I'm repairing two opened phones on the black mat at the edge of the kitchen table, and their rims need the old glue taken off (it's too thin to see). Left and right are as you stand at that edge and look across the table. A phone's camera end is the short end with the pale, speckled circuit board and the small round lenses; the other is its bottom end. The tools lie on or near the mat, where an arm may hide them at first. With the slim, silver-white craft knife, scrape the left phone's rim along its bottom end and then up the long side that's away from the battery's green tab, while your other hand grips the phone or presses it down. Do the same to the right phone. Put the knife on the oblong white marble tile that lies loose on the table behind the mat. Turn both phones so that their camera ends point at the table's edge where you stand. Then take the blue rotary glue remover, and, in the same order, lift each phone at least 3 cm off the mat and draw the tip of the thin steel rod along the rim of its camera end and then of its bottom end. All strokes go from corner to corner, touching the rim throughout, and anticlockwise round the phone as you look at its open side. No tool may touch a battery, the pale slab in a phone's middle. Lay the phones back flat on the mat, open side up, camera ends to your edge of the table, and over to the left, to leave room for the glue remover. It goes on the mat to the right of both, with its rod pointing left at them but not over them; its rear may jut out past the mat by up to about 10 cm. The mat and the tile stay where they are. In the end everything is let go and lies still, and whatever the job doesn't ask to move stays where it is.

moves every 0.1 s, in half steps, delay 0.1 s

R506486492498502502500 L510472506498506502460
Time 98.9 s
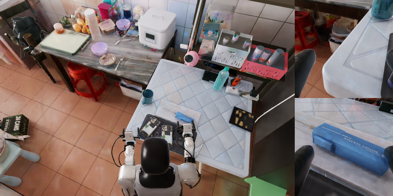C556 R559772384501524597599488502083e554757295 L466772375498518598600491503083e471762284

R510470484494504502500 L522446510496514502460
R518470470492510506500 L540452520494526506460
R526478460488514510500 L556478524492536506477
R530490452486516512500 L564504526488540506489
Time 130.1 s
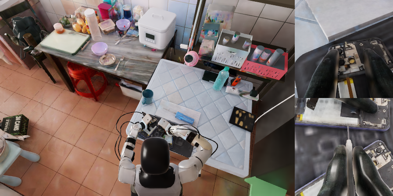C556 R519775371451581533558502582007e570729326 L508780394572543555562498421027e466751323

R524504524 L494516494
R524504524 L494516494
R526502522 L494516494
R526504522 L494516494
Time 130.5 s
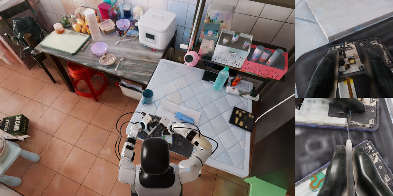C556 R521776375451581533558502582007e570728326 L508780394572543555562498421027e466751323

R524502522 L494516494
R524502522 L494516494
R518502514 L494516494
R516502514 L494516494
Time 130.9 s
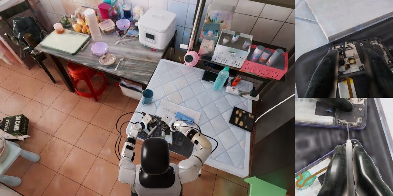C556 R524776378451581533558501582007e569727327 L508780394572543555562498421027e466751323

R516502514 L494516494
R518502516 L494516494
R514502510 L494516494
R510502510 L494516494
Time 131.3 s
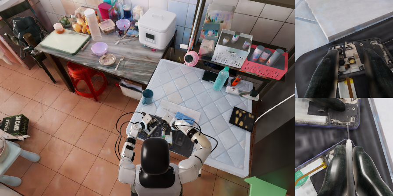C556 R526776380451581533558501582007e569727328 L508780394572543555561498421027e466751323

R508502510 L494516494
R508502508 L494516494
R508502506 L494516494
R508502502 L494516494
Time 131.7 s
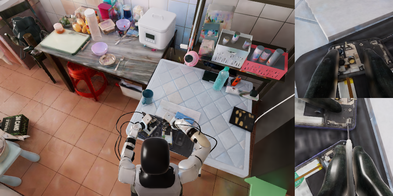C556 R526776381451581533558501582007e568727328 L508780394572543555561498421027e466751323

R508502502 L494516494
R508502502 L494514494
R508502502 L494514494
R508502502 L494516494
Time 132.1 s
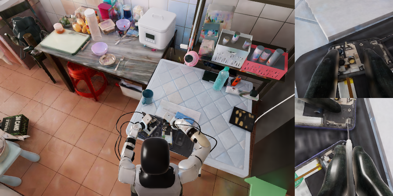C556 R526776381451581533558501582007e568727328 L508780394572543555561498421027e466751323

R506502500 L494516494
R504502500 L494516494
L494516494
L494516494
L494516494
L494516494
R504502502 L494516494
R506502504 L494516494
R510488500 L494516494
R512474494 L494516494
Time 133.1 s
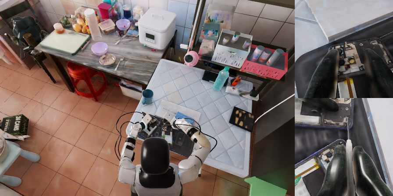C556 R528776382453581533559501581007e569726328 L508780394572543555561498421027e466751323

R504460466502488498493 L494498494
R490448444504476500493 L496480494
R484458424506468500493 L500466492
R478476414506464500493 L508456494
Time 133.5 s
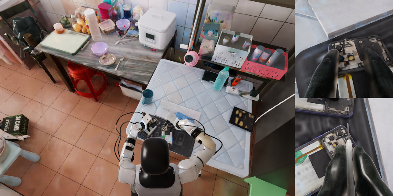C556 R532770374455584531552497585007e575722324 L507780392570548553563495422027e465751322

R476484420506466502493 L516448498
R476482422506466502493 L536454488508500498500
R478486420506466502493 L550468474506498500500
R482488422506466500493 L556472470
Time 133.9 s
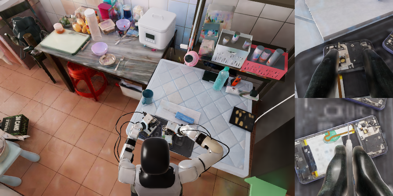C556 R531768360451584524536495593007e580718317 L511777389569550553564494423027e466753320

R482490422506466500493 L556472470506500500500
R484490426506468500493 L552476472506500500500
R484492432504470500493 L548478474504500500500
R484492442502476502493 L542478480
